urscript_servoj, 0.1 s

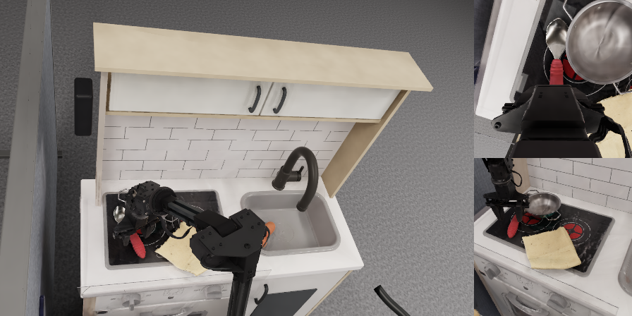R joints 26 16 22 2 50 0, 285 139 44, 2 2 -100, 39 -92 -1, 40. Camera -203 242 891, 61 -32 -73, -19 -95 26
servoj([0.4467, 0.2716, 0.3857, 0.0287, 0.8704, 0.0046])
rq_move(73)

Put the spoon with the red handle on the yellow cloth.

servoj([0.4472, 0.3266, 0.3993, 0.0322, 0.8245, 0.0092])
rq_move(69)
